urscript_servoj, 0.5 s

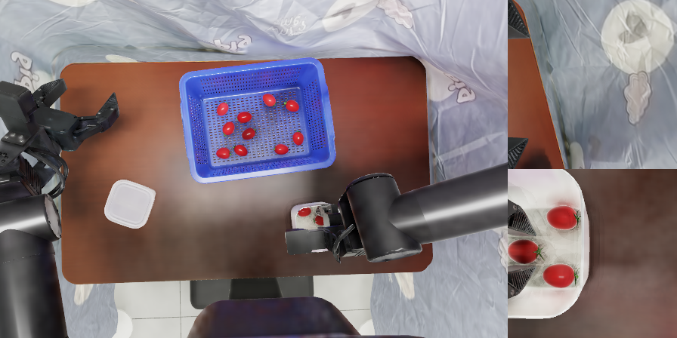R joints -48 -37 127 -113 -48 57 -26, 46 -180 29, 0 1 -100, 100 9 0, 35. L joints 25 8 20 -104 -4 16 -35, 369 342 162, 77 -21 -60, -28 -96 -2, 103. Camera 169 23 788, 2 -3 -100, -2 -100 3
servoj([-0.8315, -0.6459, 2.2135, -1.9723, -0.8374, 0.9926, -0.4541]) # right
rq_move(168) # right
servoj([0.4390, 0.1317, 0.3561, -1.8127, -0.0769, 0.2836, -0.6037]) # left
rq_move(0) # left

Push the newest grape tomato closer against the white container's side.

servoj([-0.8266, -0.6461, 2.2142, -1.9701, -0.8356, 0.9905, -0.4569]) # right
rq_move(171) # right
